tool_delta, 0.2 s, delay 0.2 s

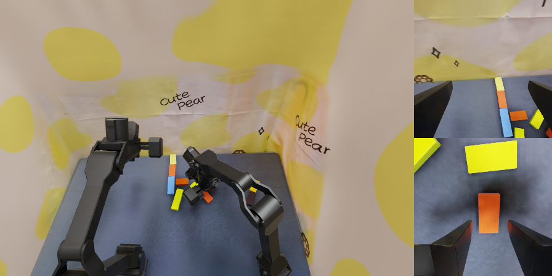R -12 826 375, 0 100 1, 76 -1 64, 40. L -238 589 453, 3 65 76, 100 0 -4, 86. Camera 877, -1 78 63, 100 1 0

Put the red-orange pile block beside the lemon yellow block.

R499500445500500500499 L500500500
